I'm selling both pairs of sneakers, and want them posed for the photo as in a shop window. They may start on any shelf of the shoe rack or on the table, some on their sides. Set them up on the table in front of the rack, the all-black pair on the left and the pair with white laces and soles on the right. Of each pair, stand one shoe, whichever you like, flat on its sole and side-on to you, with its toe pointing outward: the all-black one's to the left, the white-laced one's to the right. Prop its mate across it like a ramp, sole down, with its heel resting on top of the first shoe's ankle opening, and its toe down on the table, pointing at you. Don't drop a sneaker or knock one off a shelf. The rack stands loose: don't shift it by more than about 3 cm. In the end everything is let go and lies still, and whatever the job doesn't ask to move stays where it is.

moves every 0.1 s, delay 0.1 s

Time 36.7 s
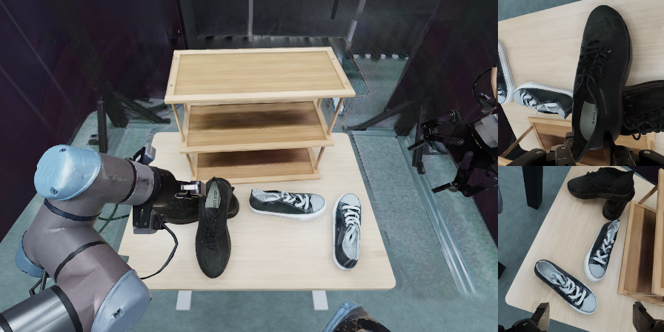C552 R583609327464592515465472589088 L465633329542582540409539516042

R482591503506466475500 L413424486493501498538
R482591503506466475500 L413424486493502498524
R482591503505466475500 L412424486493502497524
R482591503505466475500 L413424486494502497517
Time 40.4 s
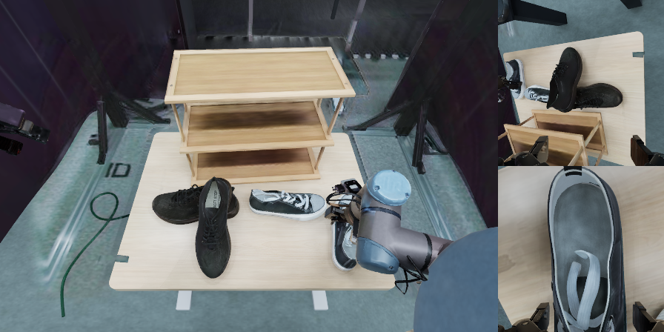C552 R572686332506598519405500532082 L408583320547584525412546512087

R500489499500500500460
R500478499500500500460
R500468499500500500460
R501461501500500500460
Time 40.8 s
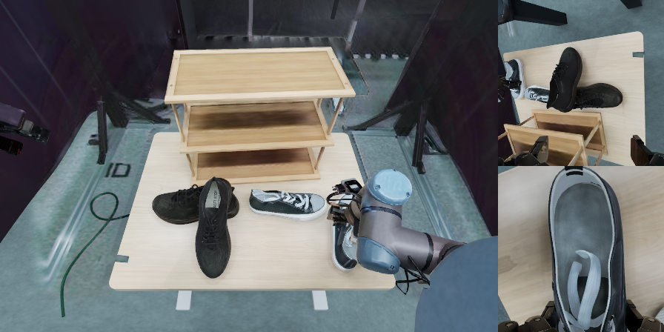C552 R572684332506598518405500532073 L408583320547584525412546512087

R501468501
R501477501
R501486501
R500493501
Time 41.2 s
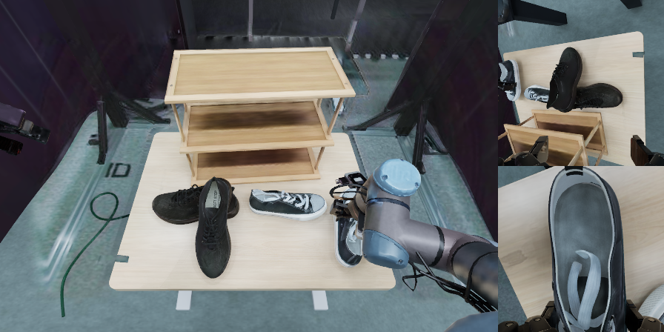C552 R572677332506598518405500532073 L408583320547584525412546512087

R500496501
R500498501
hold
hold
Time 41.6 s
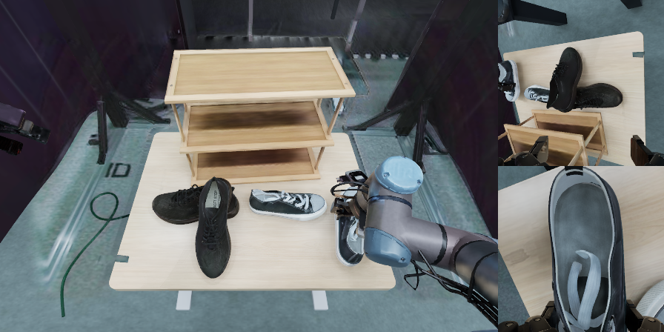C552 R572675332506598518405500532073 L408583320547584525412546512087

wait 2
R493499495501507501490
R486498490501513503490
R474495483502527506490
R464492477502538508490
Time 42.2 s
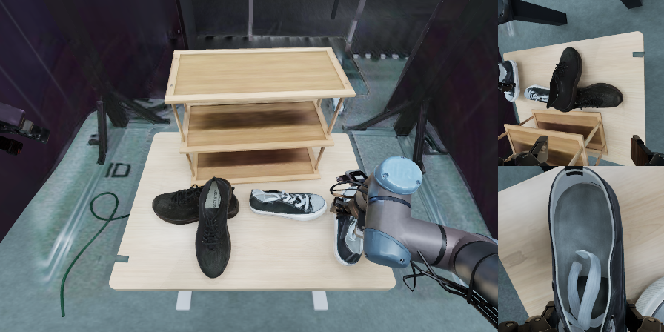C552 R571675331506598519407499536073 L408583320547584525412546512087

R457491476503548511490
R454491478503556512490
R454491482503561514490
R454492486504564514490
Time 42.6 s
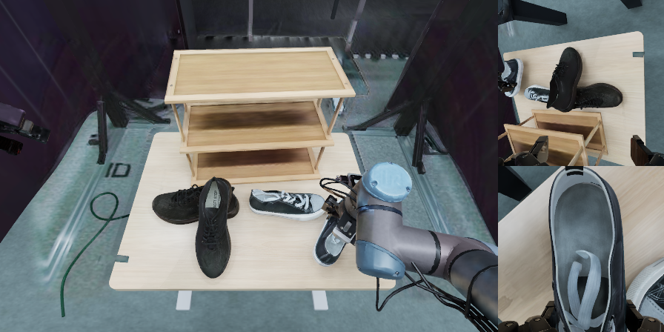C552 R561672326505598519427491567073 L408583320547584525412546512087

R455492489504565515490
R455493492504566515490
R455493494503566516490
R456493496503566516490
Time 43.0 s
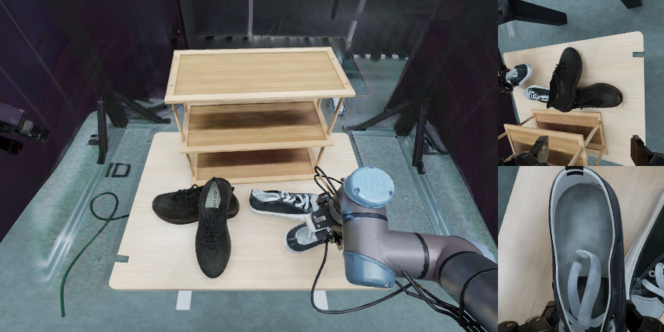C552 R550670323503598520473482595073 L408583320547584525412546512087

R456492498503566516490
R456493498503566516490
R455493499503567517490
R455492500503567517490
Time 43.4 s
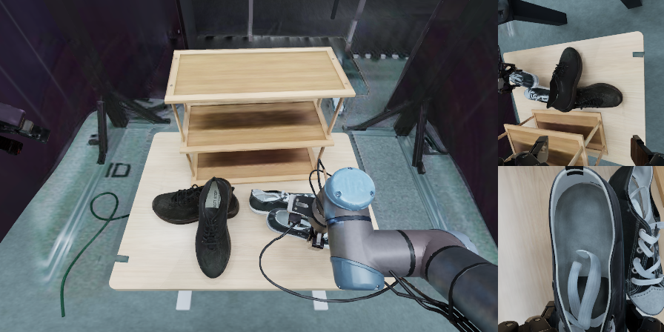C552 R540669323502598521530479593073 L408583320547584525412546512087

R454492501503566517490
R453491503503566517490
R451490506502564516490
R449490509501562515490
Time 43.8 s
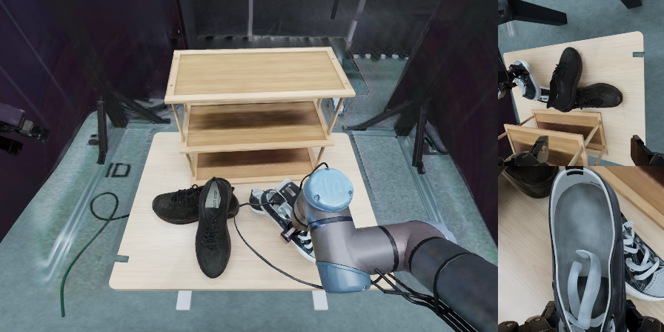C552 R529667323500597523577485562073 L408583320547584525412546512087

R451493512500555514490
R454496513499548512490
R465506511499535509490
R475515508499525506490
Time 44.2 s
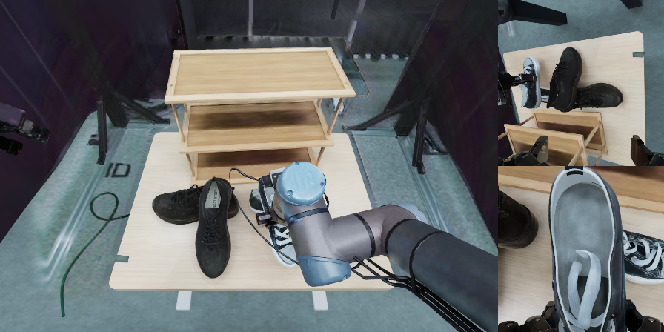C552 R517665325499597524598496520073 L408583320547584525412546512087

R484515505499515504490
R491512503499508502490
R495508501500504501490
R498504500
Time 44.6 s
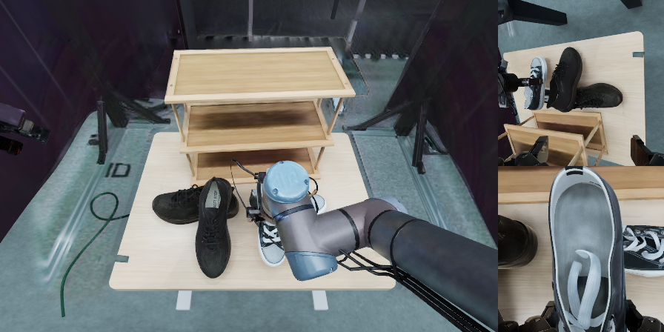C552 R513668327499597523600500504073 L408583320547584525412546512087

R499502500
hold
hold
hold
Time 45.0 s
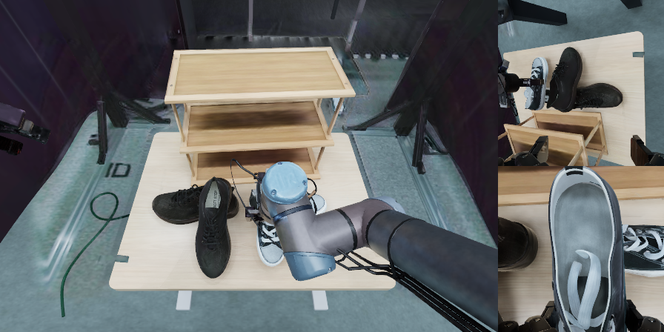C552 R512668327499597523600500503073 L408583320547584525412546512087

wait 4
R499510499499500500490
R497520497498500500490
R497525497
R497527497
R498522498499500501515
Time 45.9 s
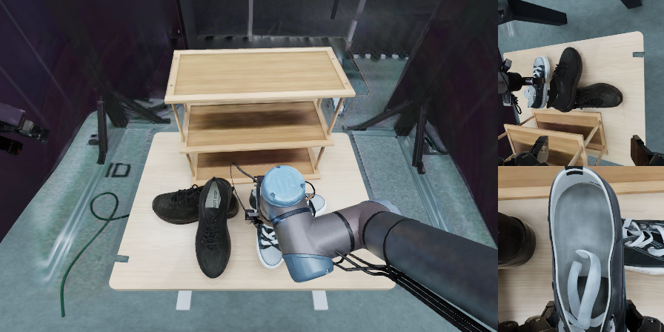C552 R512672326499598522600500503073 L408583320547584525412546512087

R499516499499500501515
R499510500499500500515
R500505500499500500515
R501503500500500500514
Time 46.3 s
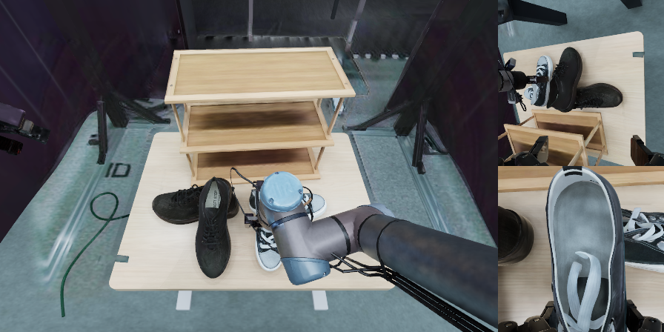C552 R511676326499598521600500503081 L408583320547584525412546512087

R500501501
hold
hold
hold
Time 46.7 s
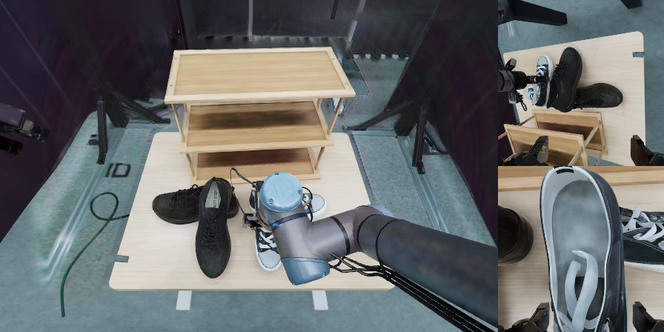C552 R511677326499598521600500503088 L408583320547584525412546512087

hold
R501488497
R501475495
R506456491500500501500
R510439490501499502500
R522428490503498506500
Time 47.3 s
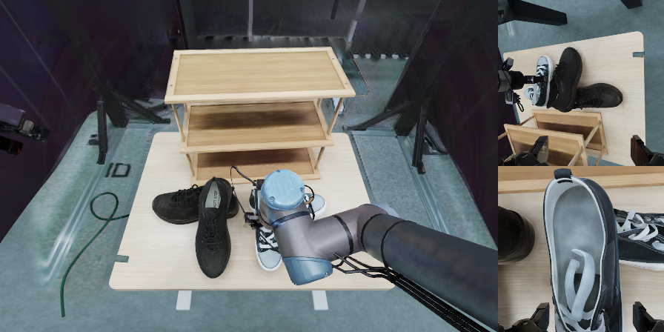C552 R512672325499598521600500503088 L408583320547584525412546512087

R533421489505497509500
R546418490507497511500
R555416491508496513500
R562418492507496514500
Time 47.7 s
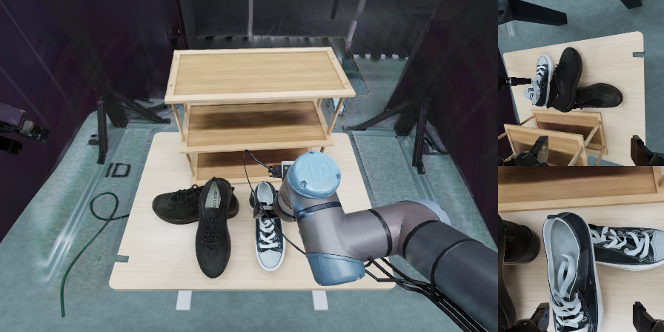C552 R519654323492597524600507505088 L408583320547584525412546512087

R566418493507495514500
R570420495506495515500
R572419498506495515500
R575421500505496514500
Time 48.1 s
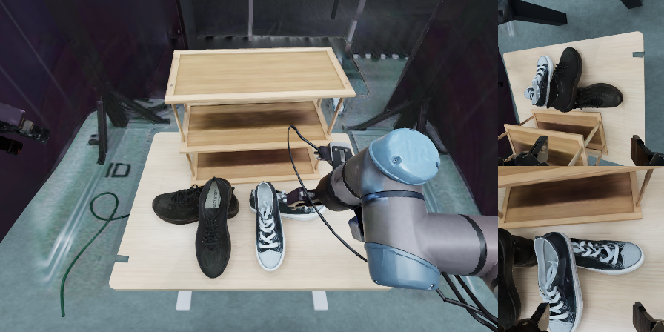C552 R535635322480594528598518510088 L408583320547584525412546512087

R576421501504496514500
R578422502502497514500
R578423503501497514500
R579424504499497514500
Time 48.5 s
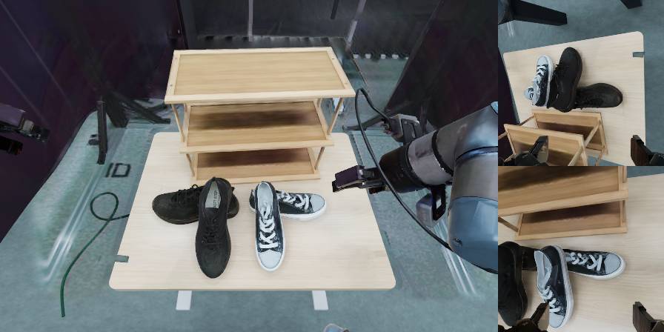C552 R554617323468590529595529513088 L408583320547584525412546512087

R580425505498497514500
R576430505497497513500
R571435505496498512500
R560446505497498510500
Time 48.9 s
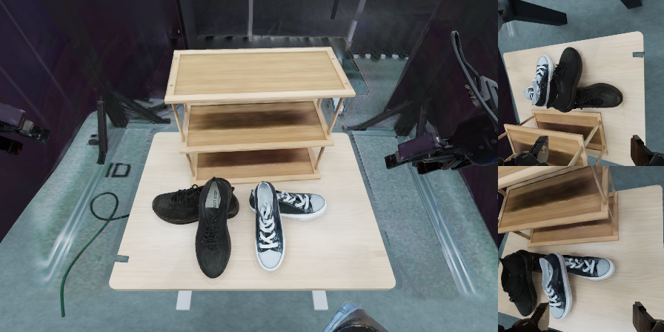C552 R573599324457587526590540515088 L408583320547584525412546512087

R550455504497499508500
R534469503498499505500
R521480502499499503500
R511489501
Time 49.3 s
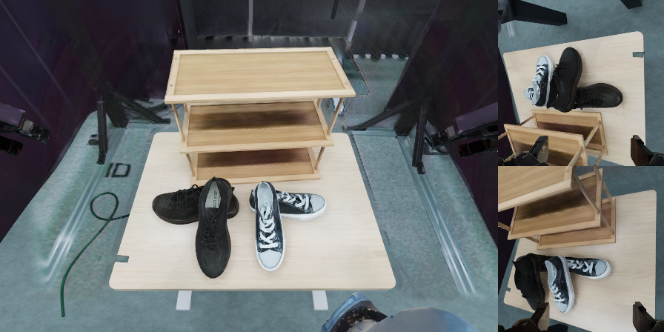C552 R585588326451584523587547515088 L408583320547584525412546512087

R505494500
R502496500
R501498500
hold
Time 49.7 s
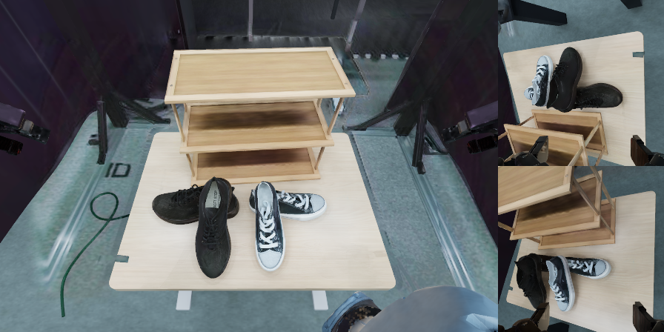C552 R587586326450584523587548515088 L408583320547584525412546512087

hold
hold
hold
hold
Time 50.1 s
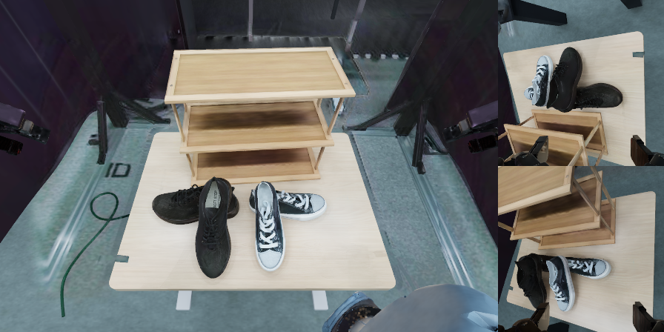C552 R588586326450584523587548515088 L408583320547584525412546512087

hold
hold
hold
hold
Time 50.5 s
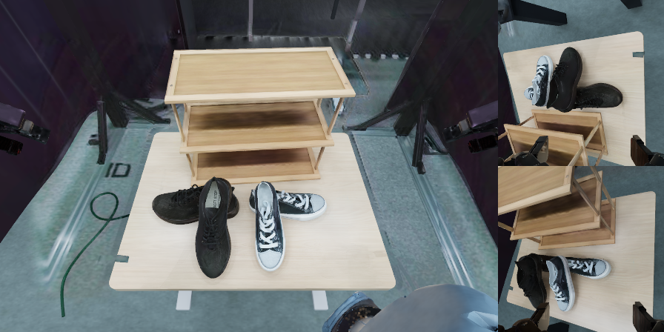C552 R588586326450584523587547515088 L408583320547584525412546512087

hold
hold
hold
hold
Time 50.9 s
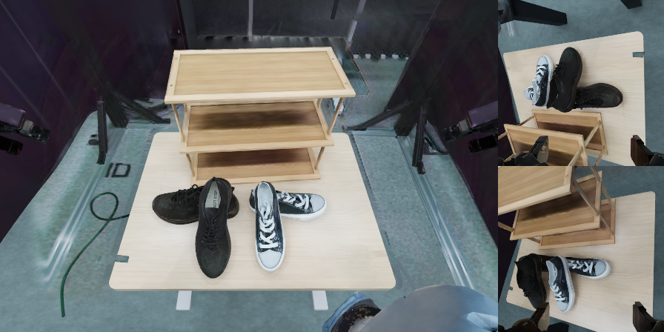C552 R588586326450584523587547515088 L408583320547584525412546512087

hold
hold
hold
hold
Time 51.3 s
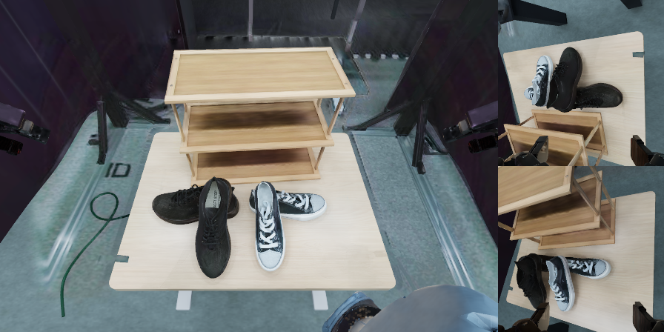C552 R588586326450584523587547515088 L408583320547584525412546512087

done
